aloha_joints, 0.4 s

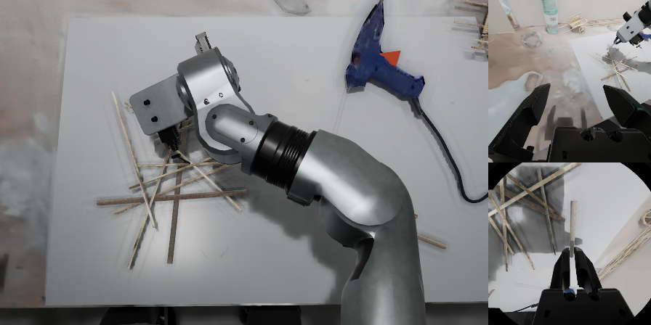R joints -89 -18 74 22 -15 40 72, 344 -7 48, 24 0 -97, 88 42 22, 6. L joints 16 39 75 -50 -15 79 -84, 151 283 156, 74 -31 -59, -33 -94 8, 82. Camera 155 -8 688, 15 -7 -99, 3 -100 8
[0.281, 0.676, 1.317, -0.866, -0.267, 1.373, -1.471, 1.00, -1.558, -0.320, 1.292, 0.386, -0.261, 0.699, 1.251, 0.07]

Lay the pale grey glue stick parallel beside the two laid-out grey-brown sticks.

[0.281, 0.676, 1.317, -0.866, -0.267, 1.373, -1.471, 1.00, -1.567, -0.321, 1.274, 0.381, -0.256, 0.699, 1.256, 0.00]
